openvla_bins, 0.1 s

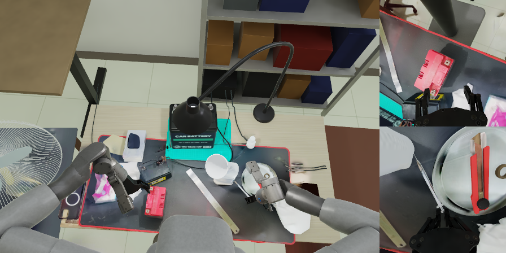R 262 311 1230, -8 37 93, 95 -24 18, 8. L -192 262 1115, 35 62 70, -89 46 4, 70. Camera 1251, 1 -44 -90

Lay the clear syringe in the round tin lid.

129 129 127 128 128 128 14 128 128 128 128 128 128 250
